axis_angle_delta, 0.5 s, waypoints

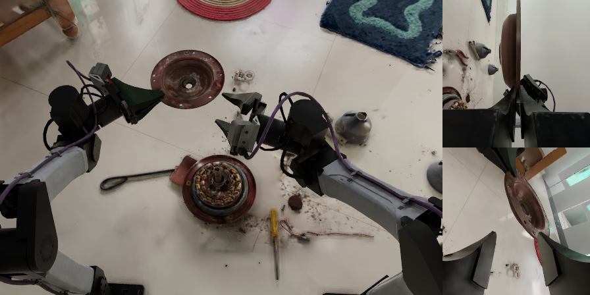R 378 34 251, 34 94 -1, 59 -21 78, 60. L 417 185 249, 64 -77 0, 0 0 100, 4. Camera -30 12 850, 46 3 -88, 4 -100 -1

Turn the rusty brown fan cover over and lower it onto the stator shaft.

right position: -0.1 1.6 0.0; rotation: -0.32 -0.95 -0.01 37.5; gripper: 6.0
left position: 0.0 0.0 0.0; rotation: 0.41 -0.47 0.78 0.4; gripper: 0.0
